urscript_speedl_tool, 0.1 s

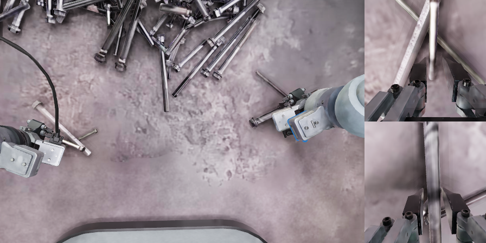R 318 681 6, 0 100 -1, -43 0 90, 23. L -247 683 -67, 13 99 -5, -33 0 -94, 19. Camera 702, 9 100 -3, 100 -9 0

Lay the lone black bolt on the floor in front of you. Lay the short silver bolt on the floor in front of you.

speedl(in_tool([0.000, 0.000, 0.000, 0.00, 0.00, 0.00]), a=5) # right
rq_move(198) # right
speedl(in_tool([-0.002, 0.003, 0.004, 0.00, 0.00, 0.00]), a=5) # left
rq_move(206) # left
